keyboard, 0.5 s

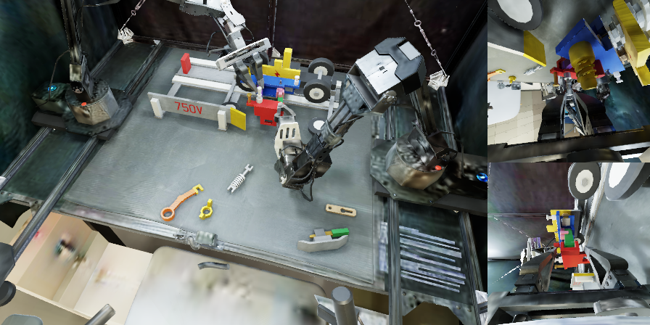R 98 612 615, -2 -1 100, 3 100 1, 58. L 33 546 651, 42 71 -57, 86 -11 50, 10. Camera 708, -1 81 59, 100 1 0

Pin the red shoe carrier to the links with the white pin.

R> a1 f1 s29 L> x10
